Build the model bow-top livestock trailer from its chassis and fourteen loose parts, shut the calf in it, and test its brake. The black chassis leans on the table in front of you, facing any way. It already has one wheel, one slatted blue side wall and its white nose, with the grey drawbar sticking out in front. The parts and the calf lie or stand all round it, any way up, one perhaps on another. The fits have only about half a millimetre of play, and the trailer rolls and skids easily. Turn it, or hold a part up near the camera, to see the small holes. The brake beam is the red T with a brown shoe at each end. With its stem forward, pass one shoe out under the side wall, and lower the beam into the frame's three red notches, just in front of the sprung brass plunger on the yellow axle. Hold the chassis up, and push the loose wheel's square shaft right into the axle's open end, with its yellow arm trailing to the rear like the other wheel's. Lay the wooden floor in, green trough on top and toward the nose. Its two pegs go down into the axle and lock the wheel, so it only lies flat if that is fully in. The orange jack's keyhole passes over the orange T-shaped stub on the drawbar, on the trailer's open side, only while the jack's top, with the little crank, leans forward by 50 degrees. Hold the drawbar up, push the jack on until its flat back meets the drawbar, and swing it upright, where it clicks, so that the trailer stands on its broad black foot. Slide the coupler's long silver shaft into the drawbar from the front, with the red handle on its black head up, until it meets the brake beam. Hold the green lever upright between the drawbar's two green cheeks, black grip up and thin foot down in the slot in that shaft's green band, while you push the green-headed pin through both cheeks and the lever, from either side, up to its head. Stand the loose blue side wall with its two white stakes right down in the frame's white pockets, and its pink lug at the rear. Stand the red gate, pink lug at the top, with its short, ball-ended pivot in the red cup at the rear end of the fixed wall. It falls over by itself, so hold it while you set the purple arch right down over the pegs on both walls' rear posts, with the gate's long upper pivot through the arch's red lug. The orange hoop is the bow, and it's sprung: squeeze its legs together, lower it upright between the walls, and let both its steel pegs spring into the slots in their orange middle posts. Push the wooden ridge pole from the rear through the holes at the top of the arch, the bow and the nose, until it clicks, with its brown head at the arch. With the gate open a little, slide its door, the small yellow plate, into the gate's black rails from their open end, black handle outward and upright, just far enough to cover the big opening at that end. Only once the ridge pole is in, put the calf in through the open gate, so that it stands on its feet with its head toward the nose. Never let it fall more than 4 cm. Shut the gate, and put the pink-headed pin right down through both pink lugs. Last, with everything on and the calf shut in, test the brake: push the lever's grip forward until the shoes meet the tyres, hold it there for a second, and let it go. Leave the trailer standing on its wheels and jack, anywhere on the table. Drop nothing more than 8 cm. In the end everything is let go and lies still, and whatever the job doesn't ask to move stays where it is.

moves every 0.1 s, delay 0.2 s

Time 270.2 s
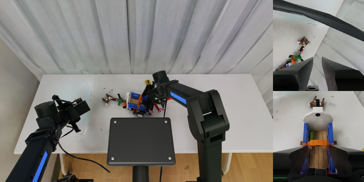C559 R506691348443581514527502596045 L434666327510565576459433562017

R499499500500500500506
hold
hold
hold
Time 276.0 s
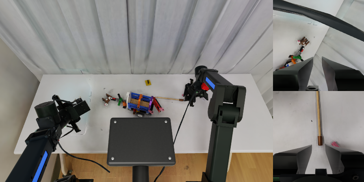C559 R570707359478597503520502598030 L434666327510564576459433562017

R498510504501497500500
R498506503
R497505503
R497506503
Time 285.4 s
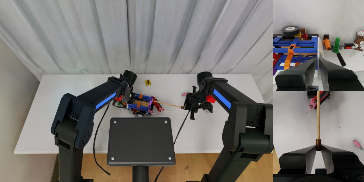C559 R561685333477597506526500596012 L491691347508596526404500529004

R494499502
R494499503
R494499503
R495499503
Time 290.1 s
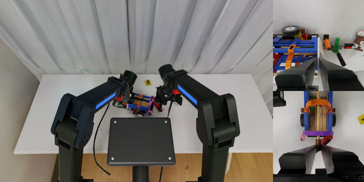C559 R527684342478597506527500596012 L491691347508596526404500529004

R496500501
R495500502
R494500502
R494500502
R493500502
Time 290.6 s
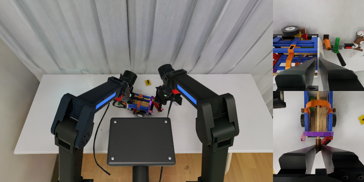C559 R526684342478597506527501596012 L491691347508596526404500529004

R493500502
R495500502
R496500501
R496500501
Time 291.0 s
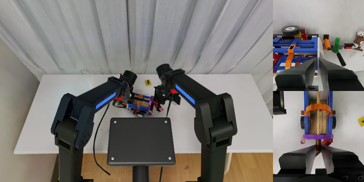C559 R524684343478597506527500596012 L491691347508596526404500529004

R496500501
R497500501
R497500501
R496500501
R497500501
R497500501
R497500501
R497500501
hold
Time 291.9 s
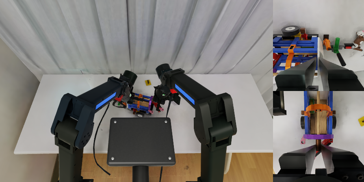C559 R524684343478597506528500596012 L491691347508596526404500528004

hold
R500500499
R502500499
R503500498
R504500498
R504500498
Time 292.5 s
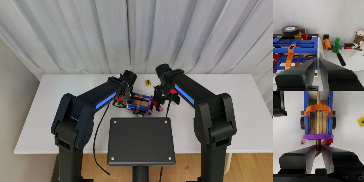C559 R524684343478597507527500596012 L491691347508596527404500528004

R504500498
R504500498
R504500498
R504500498
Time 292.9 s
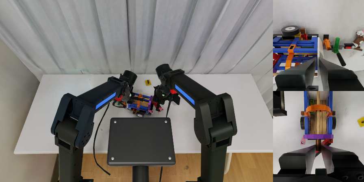C559 R524684343478597507528500596012 L491691347508596527404500528004

R504500498
R504500498
R503500499
R503500499
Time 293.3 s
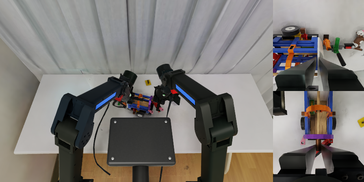C559 R524684343476597507527500596011 L491691348508596527404500529004

R502500499
R502500498
R502500499
hold
hold
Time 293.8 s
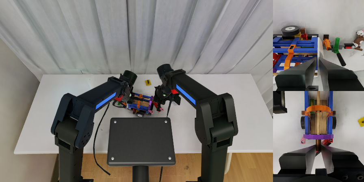C559 R525684343477597506527500596011 L491691348508596527404500529004

hold
R500500500499500499516
R500500500499500499516
R500501500500500499513
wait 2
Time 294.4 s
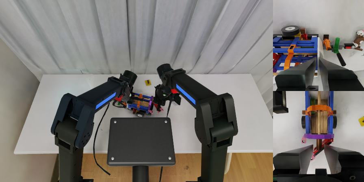C559 R525684342477597505527501596025 L491691348508596527404500529004

hold
hold
hold
hold
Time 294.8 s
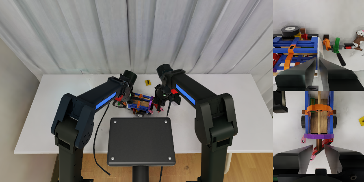C559 R525684342478597506527501596027 L491691348508596527404500529004

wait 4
R503488499
R506476498
R508468496
R509470496
R506482495
R503493496 L502498499501500502496
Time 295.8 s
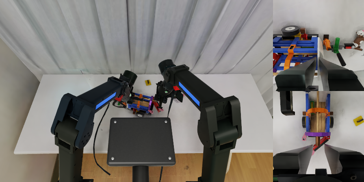C559 R526676343478597507527499596027 L491691348508596527404500529004

R502498497 L503495498502500504496
R501499498 L505495499502501505496
L504495500502501505496
L505495499501503505496
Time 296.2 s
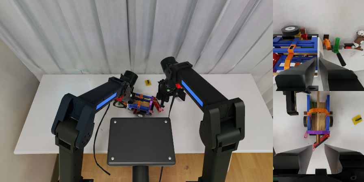C559 R527673342478597506527500596027 L492691347507596527404499529004

L502495500501503505496
L500496500501502504496
L500496500501502504496
L500496500501502504496
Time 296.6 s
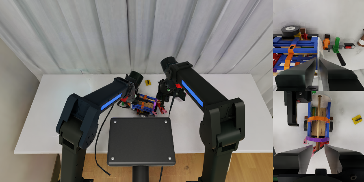C559 R527673342478597506527500596027 L497691347508596527406498533004

L501496500501503504496
L499497500501502503496
L497498500500502502496
L495500501500501500496
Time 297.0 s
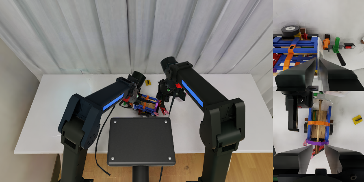C559 R527673342478597506527500596027 L499691346508596527407498536004

L493501502499501498496
L494501502
L496500500
hold
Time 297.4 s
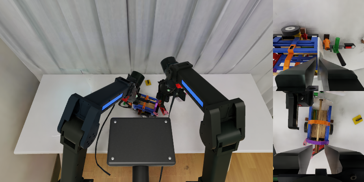C559 R527673341478597506527500596027 L498691347510596527407499537004

hold
hold
hold
hold
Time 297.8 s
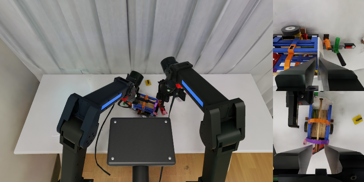C559 R527673341478597506527500596027 L498691347510596527407500537004

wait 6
R500499502502496500500 L498500499499500500514
R500498503503493499500 L498500499499500500512
R500498507506488498500 L497499499499500501508
R499498510508484497500 L496497499
R499500517511478495500 L496491498
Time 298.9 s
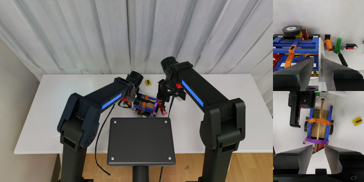C559 R527672342478597506521499598027 L499692347512596526407502537015

R499502522513473493500 L495486496
R498508529516466491500 L495479495501499500500
R496511535518462489500 L494475495
R496516541519460488500 L481480493504492495500
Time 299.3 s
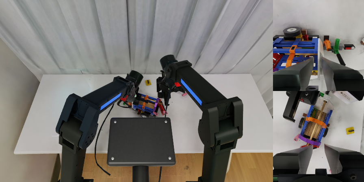C559 R527673347480597512493486599027 L498689346511596525407501537015

R495519544519460487500 L468486491507487490500
R495523546519460485500 L455484491510483487500
R495525547518460484500 L449480492512483487500
R494526548518460483500 L444477491513484488500
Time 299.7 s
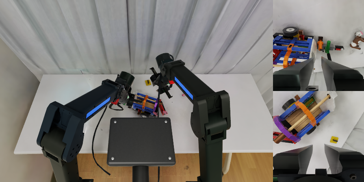C559 R526680361483596524446471579027 L488683341514594532404505527015

R495527547518461482500 L442477490514486489500
R495527543518462481500 L441477489514487490500
R494527541518462480500 L441477489514488492500
R495522534515467482500 L447479489514489493500
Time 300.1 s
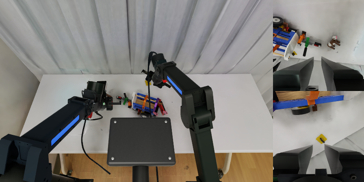C559 R524692377486592536411473537027 L465676336518585549402516507015

R496518527513472484500 L453481490513491495500
R497512520511479487500 L465484493512493496500
R496509516510483490500 L472486495511494497500
R496506513508487493500 L480489497510495498500
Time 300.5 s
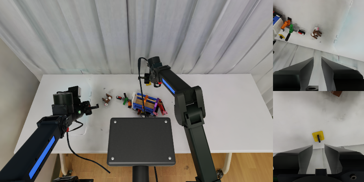C559 R523701387489589545401489496027 L444670330515575564403524494015

R497505511506490494500 L484490498509495499500
R498504507504495497500 L489490500508497499500
R498501506503498499500 L492491500507497499500
R497499506503499500500 L496493501505498499500
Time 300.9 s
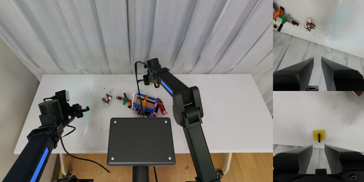C559 R523703390489587548402499480027 L436667328511568573404527489015

R497499505503499500500 L499494502
R497500505 L500495502
R497500504 L501495502
R498500503 L501495502
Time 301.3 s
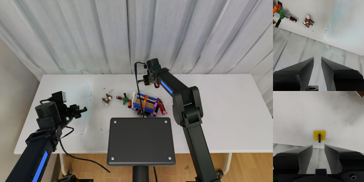C559 R523704390489586549402500479027 L435666328509565575405528488015

L501495502
L501496501
L501497501
hold
